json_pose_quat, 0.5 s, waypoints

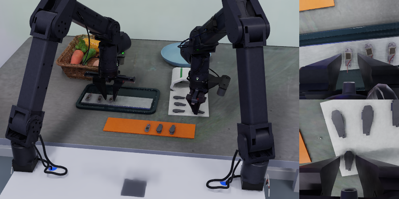R 326 -149 15, -2 0 -100, 99 -17 -2, 26. L 348 141 25, -2 0 -100, 16 99 0, 26. Camera -820 -138 761, 84 11 -53, 12 -99 0
{"right": {"position": [0.326, -0.149, 0.015], "rotation": [0.007, -0.764, -0.646, 0.007], "gripper": 0.026}, "left": {"position": [0.348, 0.141, 0.025], "rotation": [0.010, -0.079, -0.997, -0.001], "gripper": 0.026}}

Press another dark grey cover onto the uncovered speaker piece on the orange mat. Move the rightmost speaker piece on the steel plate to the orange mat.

{"right": {"position": [0.327, -0.150, 0.013], "rotation": [0.005, -0.762, -0.647, 0.004], "gripper": 0.008}, "left": {"position": [0.349, 0.141, 0.025], "rotation": [0.008, -0.079, -0.997, -0.002], "gripper": 0.007}}
